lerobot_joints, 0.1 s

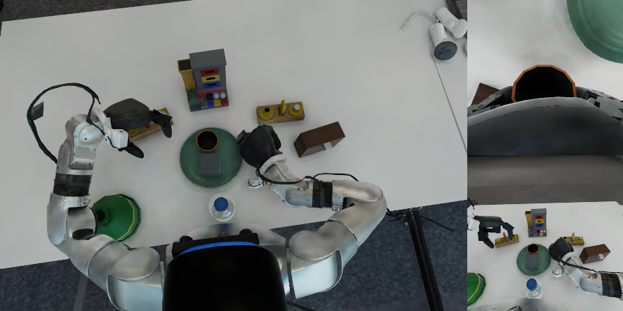R joints -35 -58 83 -31 -82 44 29, 285 -118 53, 35 -32 -88, 66 75 -1, 52, tips -26 51 123, -26 117 124, -53 48 55. L joints -36 57 -22 10 -7 -19 -56, 278 146 151, -52 -34 -79, 55 -83 0, 63, tips 30 44 122, 33 123 119, 58 47 55. Camera 61 -17 725, 29 -3 -96, -10 -100 0
{"right_j1.pos": -35.3, "right_j2.pos": -57.9, "right_j3.pos": 83.3, "right_j4.pos": -31.4, "right_j5.pos": -82.2, "right_j6.pos": 44.0, "right_j7.pos": 28.6, "right_grip.pos": 54, "right_thumb_x.pos": -26.1, "right_thumb_y.pos": 50.8, "right_thumb_z.pos": 122.7, "right_index_x.pos": -26.4, "right_index_y.pos": 117.1, "right_index_z.pos": 123.6, "right_middle_x.pos": -53.5, "right_middle_y.pos": 47.8, "right_middle_z.pos": 54.9, "left_j1.pos": -35.8, "left_j2.pos": 57.3, "left_j3.pos": -21.5, "left_j4.pos": 9.9, "left_j5.pos": -7.4, "left_j6.pos": -19.3, "left_j7.pos": -55.9, "left_grip.pos": 65, "left_thumb_x.pos": 29.9, "left_thumb_y.pos": 44.4, "left_thumb_z.pos": 122.2, "left_index_x.pos": 32.8, "left_index_y.pos": 123.2, "left_index_z.pos": 119.3, "left_middle_x.pos": 58.0, "left_middle_y.pos": 46.9, "left_middle_z.pos": 55.4}

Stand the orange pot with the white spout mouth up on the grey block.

{"right_j1.pos": -41.3, "right_j2.pos": -58.5, "right_j3.pos": 75.6, "right_j4.pos": -38.1, "right_j5.pos": -62.8, "right_j6.pos": 40.8, "right_j7.pos": 31.2, "right_grip.pos": 34, "right_thumb_x.pos": -26.1, "right_thumb_y.pos": 50.8, "right_thumb_z.pos": 122.7, "right_index_x.pos": -26.4, "right_index_y.pos": 117.3, "right_index_z.pos": 123.6, "right_middle_x.pos": -53.5, "right_middle_y.pos": 47.8, "right_middle_z.pos": 54.8, "left_j1.pos": -35.8, "left_j2.pos": 57.3, "left_j3.pos": -21.5, "left_j4.pos": 9.9, "left_j5.pos": -7.4, "left_j6.pos": -19.3, "left_j7.pos": -55.9, "left_grip.pos": 72, "left_thumb_x.pos": 29.7, "left_thumb_y.pos": 45.2, "left_thumb_z.pos": 122.3, "left_index_x.pos": 32.7, "left_index_y.pos": 122.8, "left_index_z.pos": 119.3, "left_middle_x.pos": 58.0, "left_middle_y.pos": 46.9, "left_middle_z.pos": 55.3}
